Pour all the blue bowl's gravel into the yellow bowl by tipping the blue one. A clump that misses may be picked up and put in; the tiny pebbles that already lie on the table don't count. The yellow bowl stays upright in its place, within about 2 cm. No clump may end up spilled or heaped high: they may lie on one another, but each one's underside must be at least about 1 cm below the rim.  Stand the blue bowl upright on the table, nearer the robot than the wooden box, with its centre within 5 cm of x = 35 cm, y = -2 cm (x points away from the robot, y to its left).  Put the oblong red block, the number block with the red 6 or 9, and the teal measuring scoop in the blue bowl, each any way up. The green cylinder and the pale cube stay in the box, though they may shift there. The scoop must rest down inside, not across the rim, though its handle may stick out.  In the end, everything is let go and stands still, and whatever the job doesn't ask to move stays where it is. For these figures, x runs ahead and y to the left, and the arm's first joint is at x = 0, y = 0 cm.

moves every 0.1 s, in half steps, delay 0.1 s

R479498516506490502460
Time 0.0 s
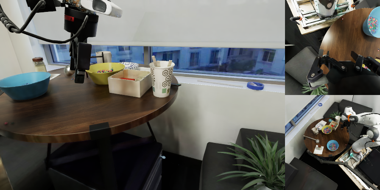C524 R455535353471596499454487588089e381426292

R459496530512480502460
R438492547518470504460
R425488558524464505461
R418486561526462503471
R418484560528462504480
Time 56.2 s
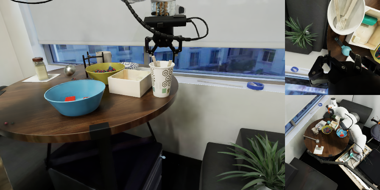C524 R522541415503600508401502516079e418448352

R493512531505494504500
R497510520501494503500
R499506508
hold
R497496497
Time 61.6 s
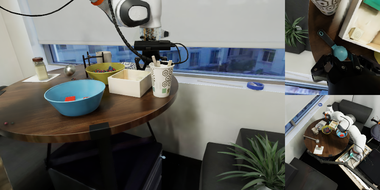C524 R510561425500600506400500507058e416454359

R498506499
R497506497
R496506494
R496480492
R495456490
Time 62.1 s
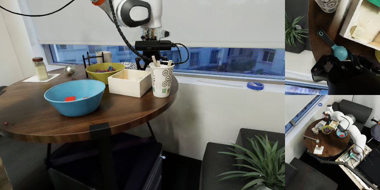C524 R511561426500600507400500507058e416453358

R493430491
R486408493
R468382499
R454366504
R442368508
R437374509
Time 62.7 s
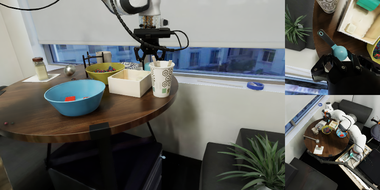C524 R508546430500600507400500506058e415450356

R452410497496504500490
R469442485496504500490
R484468475494506500490
R490480471493506502490
R490482471493506502490
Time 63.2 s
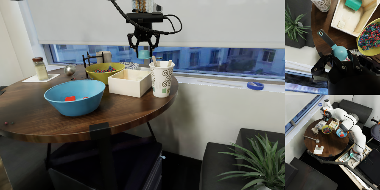C524 R503537434500600508400500505058e412446353

R491482473494506500490
R491480478496504500490
R488482487
R488490491
R491496495
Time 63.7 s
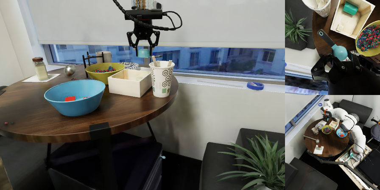C524 R502535431500600505400500507058e411445352

R497502497
R500504500
R502504501
R503502503
R503500503
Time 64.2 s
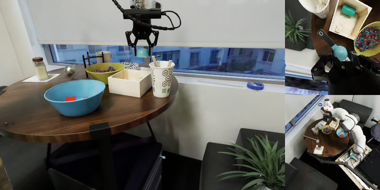C524 R501535430500600505400499508058e410444351

R505500504
R505500504
R505500504
R505500504
R505500504
R505500504
R505500504
R503500503
R503500503
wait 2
R482494485499506497490
R460488468495514496490
R439482452493520495490
R420478439494524498490
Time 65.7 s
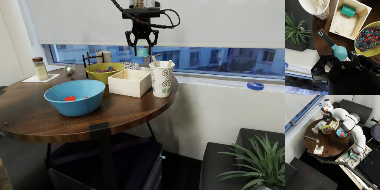C524 R500534428503600502401503511058e408442349

R410476431496524499490
R409480424497526501490
R411484418497526501490
R411490418499526502490
R411494416499526502490
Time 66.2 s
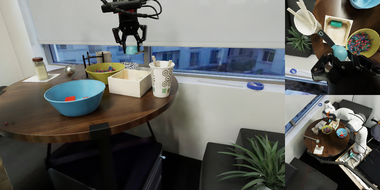C524 R489529417507600496404508526058e402434336

R411496416499526504490
R411500416499526504490
R413500417499524504490
R415504413499524504490
R413504413497524503490
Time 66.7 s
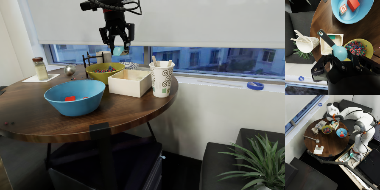C524 R478528403508599491409511541058e402428318

R413504411496524505490
R416504410494524504490
R423506408495524502490
R426506405495524502490
R428506405495526502490
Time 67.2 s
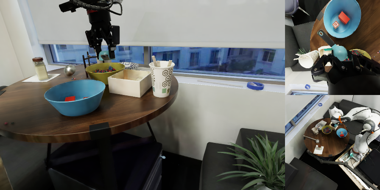C524 R467530390506599486416513553058e403426301

R429506404493526502490e480508399
R431512404494524500490e475510406
R435518406492524499490
R445538418494520500490
R453556430494516500490
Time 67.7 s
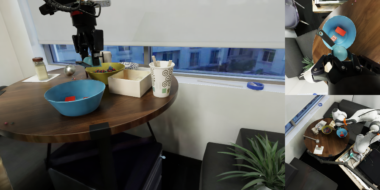C524 R458533375504598481425515564058e401427289

R465568449496510499490
R478572468
R484566479
R490546486
R496540488
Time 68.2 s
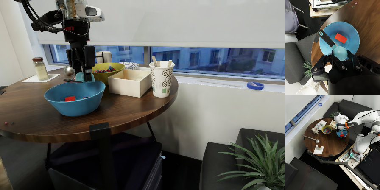C524 R453544370503598480427516566058e400427287

R500538489
R502538488
R500534487
R500530487
R500528487
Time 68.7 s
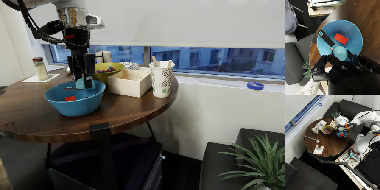C524 R453548369503598480427516567058e400427289

R500528487
R500530487
R500528487
R500522487
R500516489
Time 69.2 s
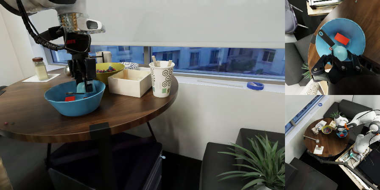C524 R454551369503598480427516567058e401427290

R500512489500502500514
R499512491500502500511
R500512489500502500511
R497510490498502499505
R498506493
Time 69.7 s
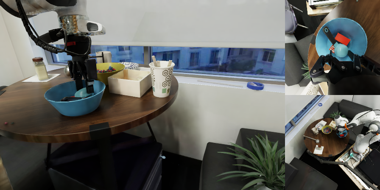C524 R454552368503598480428516567069e401427290

R499504497
hold
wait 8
R500472506
R498446512
R499416515500500500521
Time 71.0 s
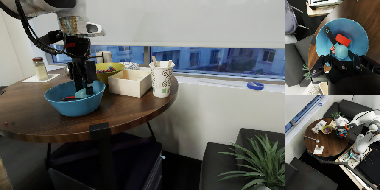C524 R454552368504598479428517567068e400427289

R495394513499500502521
R496372505501500503519
R494360498502500505510
R494362493502500507500
R491368490502500507500
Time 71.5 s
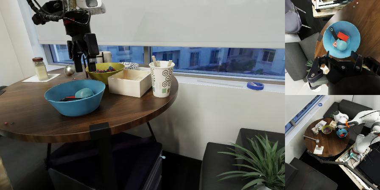C524 R457532370507597479429520568089e399428284

R486408491501498509500
R481444493501496509500
R479474494500496511500
R476486495500494511500
R478488496498494510500
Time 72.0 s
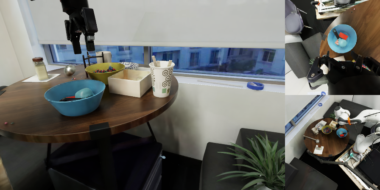C524 R459522369507598480430519569089e398429279

R478488496498494510500e489498500
R482488498499496508500
R490490498
R496494499
hold
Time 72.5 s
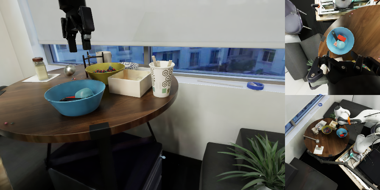C524 R456520369503598479428517567089e397429279

hold
hold
hold
hold
hold
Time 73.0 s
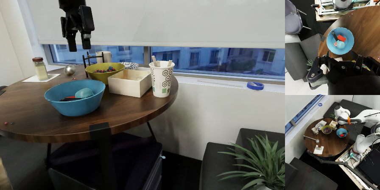C524 R456520368503598479428517567089e397429279

hold
hold
hold
hold
hold
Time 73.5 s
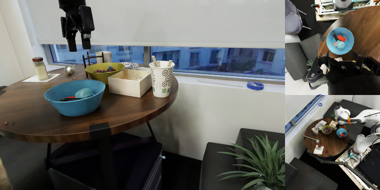C524 R456520369503598479428517567089e397429279

hold
hold
hold
hold
hold
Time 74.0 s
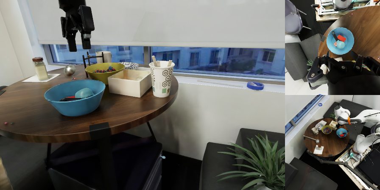C524 R456520368503598479428517567089e397429279

done
